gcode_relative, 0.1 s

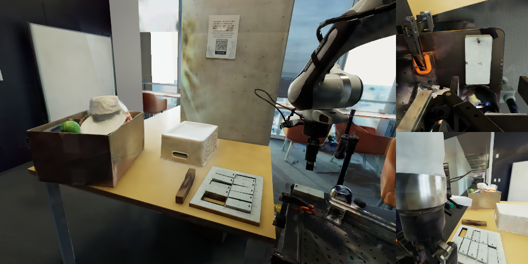R 300 -233 241, -8 0 -100, -3 -100 0, 75. Camera 352 525 559, 46 -83 -32, -86 -50 5

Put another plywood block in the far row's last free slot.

G91 G1 X-1.9 Y-0.2 Z-7.1 A0.0 B0.3 C0.0 S75.5
